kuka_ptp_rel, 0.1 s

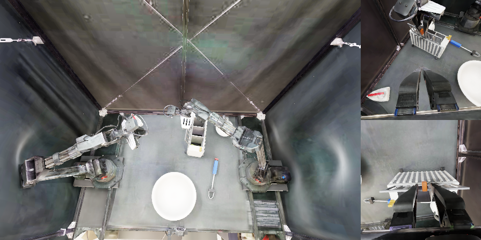R joints -30 29 -41 4 96 -22, 251 -19 231, 0 11 -99, 99 -14 -2, 25. L joints 27 -41 38 6 39 -5, 159 186 322, 40 -72 -57, -88 -48 -1, 0. Camera -166 17 1135, 44 0 -90, 2 -100 1

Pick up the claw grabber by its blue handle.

R: PTP_REL {A1 -0.06, A2 1.07, A3 -4.54, A4 0.16, A5 3.31, A6 0.26}
R: GRIP(34.1)
